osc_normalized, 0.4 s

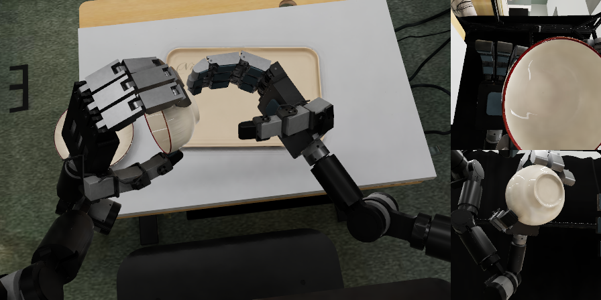R 357 -19 363, -43 86 26, -70 -51 50, 114, tips -111 -40 144, -161 -173 131, -136 -195 131, -109 -214 122. L 334 71 385, 21 -89 -40, 71 -14 69, 71, tips -103 49 142, -137 146 130, -111 165 131, -76 171 128. Camera -4 31 1157, 36 -4 -93, -12 -99 0

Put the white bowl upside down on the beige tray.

[-0.036, 0.136, 0.061, -0.101, -0.066, 0.046, -1.00, 0.000, 0.000, 0.000, 0.000, 0.000, 0.000, 0.000, 0.000, 0.000, 0.000, 0.000, 0.000, 0.001, -0.042, -0.020, 0.059, -0.032, 0.095, -0.21, 0.000, 0.000, 0.000, 0.000, 0.000, 0.000, 0.000, 0.000, 0.000, 0.000, 0.000, 0.000]
